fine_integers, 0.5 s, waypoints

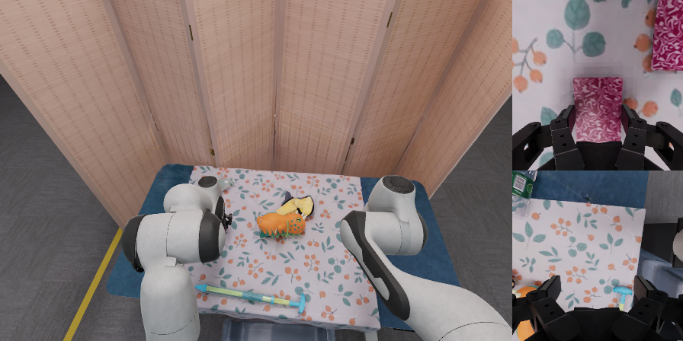R 331 -254 301, -2 0 -100, -100 3 2, 85. L 554 263 32, -1 0 -100, -7 100 0, 53. Camera -67 51 1134, 66 4 -75, 3 -100 -2
33070,-25449,30101,21857,-22418,-178,8495,55405,26304,3217,1045,-31345,-23,5259

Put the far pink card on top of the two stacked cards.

33072,-25449,30103,21857,-22418,-177,8494,51900,29475,4767,1036,-31350,-24,4590
